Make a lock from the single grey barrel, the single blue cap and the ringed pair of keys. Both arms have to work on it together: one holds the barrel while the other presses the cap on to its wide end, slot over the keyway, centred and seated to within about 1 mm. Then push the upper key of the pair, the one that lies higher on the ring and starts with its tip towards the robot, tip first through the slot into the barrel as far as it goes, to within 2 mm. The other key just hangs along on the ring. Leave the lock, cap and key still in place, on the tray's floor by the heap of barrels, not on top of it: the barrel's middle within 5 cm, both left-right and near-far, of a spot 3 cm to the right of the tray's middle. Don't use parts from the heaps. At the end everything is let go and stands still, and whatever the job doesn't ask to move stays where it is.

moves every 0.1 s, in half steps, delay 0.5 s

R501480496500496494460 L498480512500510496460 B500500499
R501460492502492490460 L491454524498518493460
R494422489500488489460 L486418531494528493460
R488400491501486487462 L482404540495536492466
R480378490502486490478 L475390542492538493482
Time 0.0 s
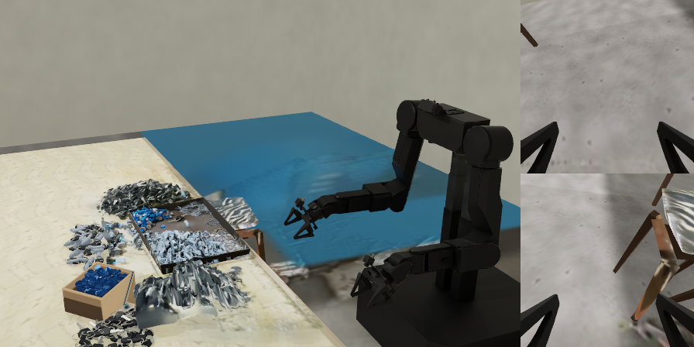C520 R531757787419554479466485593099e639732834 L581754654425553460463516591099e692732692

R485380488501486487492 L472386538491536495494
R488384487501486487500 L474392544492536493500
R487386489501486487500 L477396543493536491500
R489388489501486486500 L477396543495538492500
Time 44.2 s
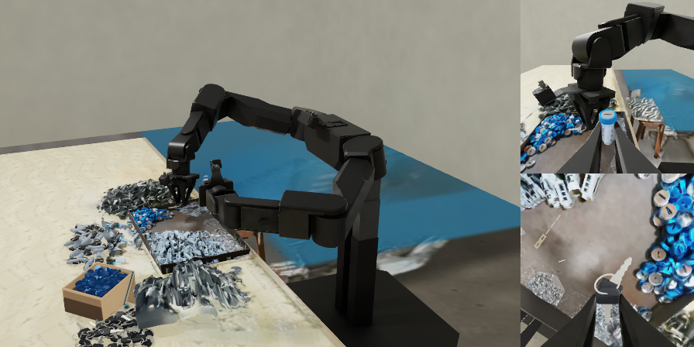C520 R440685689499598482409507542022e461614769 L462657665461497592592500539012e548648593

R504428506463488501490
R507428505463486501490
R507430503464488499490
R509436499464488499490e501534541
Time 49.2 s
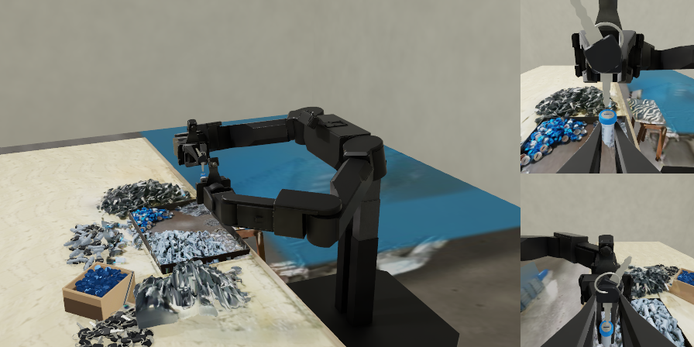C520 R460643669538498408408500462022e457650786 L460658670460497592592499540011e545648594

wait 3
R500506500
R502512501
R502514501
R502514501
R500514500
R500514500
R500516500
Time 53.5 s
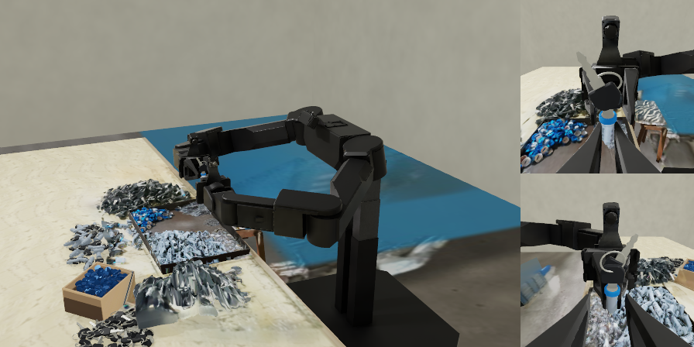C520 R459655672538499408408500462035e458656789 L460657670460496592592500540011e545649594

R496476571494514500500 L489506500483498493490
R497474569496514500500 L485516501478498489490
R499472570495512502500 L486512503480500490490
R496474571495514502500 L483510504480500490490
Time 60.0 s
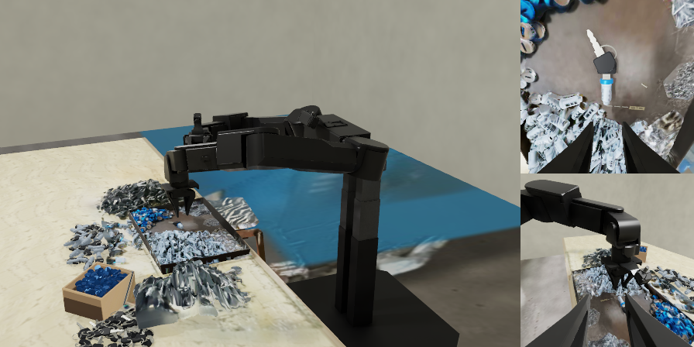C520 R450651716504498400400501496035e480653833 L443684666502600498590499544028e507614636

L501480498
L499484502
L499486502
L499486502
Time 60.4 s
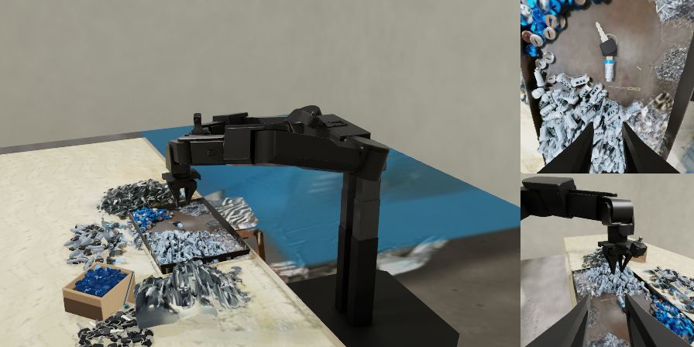C520 R450651716504498400400501496035e480653833 L444675662498600507589499545028e513610630

L500490500
L501496503
hold
hold
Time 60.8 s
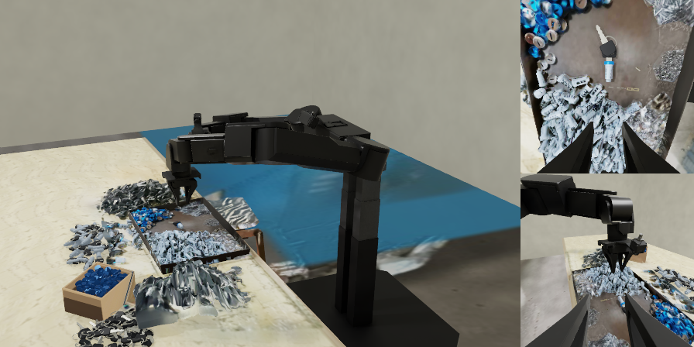C520 R450651716504498400400501496035e480653833 L444674662497600507589499545028e513608630

hold
hold
hold
hold
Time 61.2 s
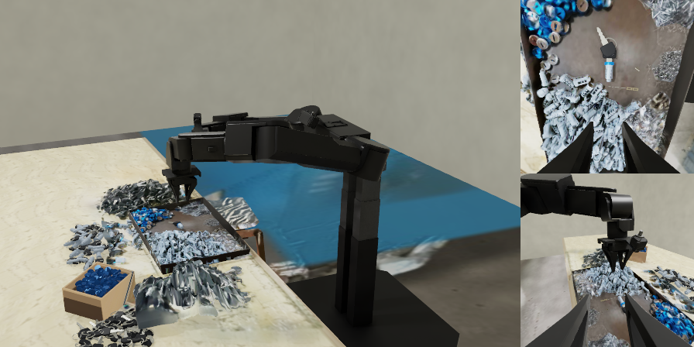C520 R450651716504498400400501496035e480653833 L444673662497600508590500545028e513608631

hold
hold
hold
hold
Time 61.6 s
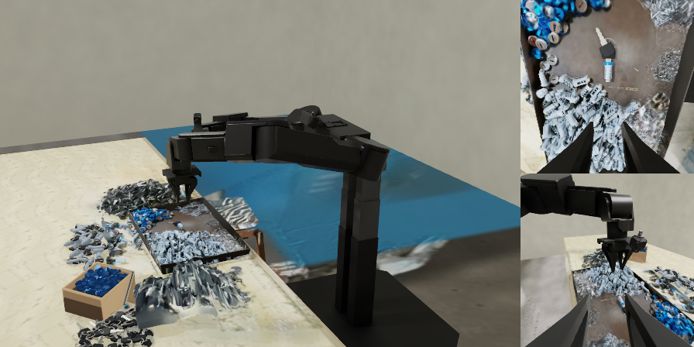C520 R450651716504498400400501496035e480653833 L444673663497600508590499544028e513608631

hold
hold
hold
hold
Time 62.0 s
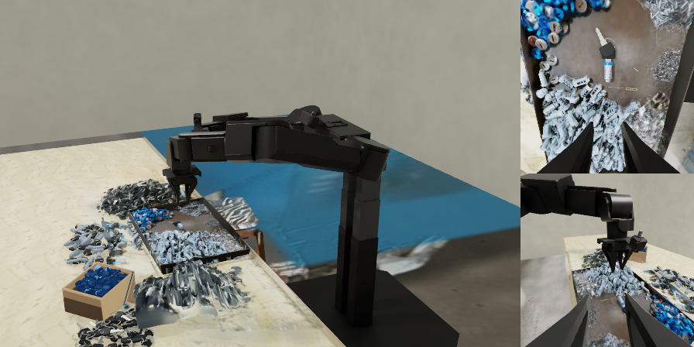C520 R450651716504498400400501496035e480653833 L444673663497600508590499544028e513608631

done
